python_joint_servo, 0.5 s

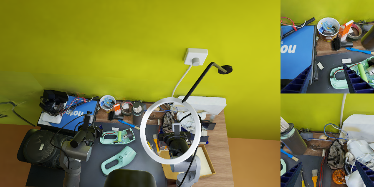R joints -11 -7 -6 -138 -15 86 -92, 441 -213 222, 80 14 -58, 16 -99 -2, 103. L joints -15 11 3 -133 11 93 85, 439 212 201, 72 -9 -69, -11 -99 1, 63. Camera 67 -38 1340, 46 1 -89, 6 -100 2
right.servo_j([-0.184, -0.128, -0.112, -2.402, -0.265, 1.503, -1.612])
right.gripper.move(0.103)
left.servo_j([-0.256, 0.198, 0.058, -2.329, 0.192, 1.628, 1.487])
left.gripper.move(0.063)

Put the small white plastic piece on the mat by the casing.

left.servo_j([-0.629, 0.284, -0.117, -1.945, 0.219, 1.907, 1.161])
left.gripper.move(0.061)
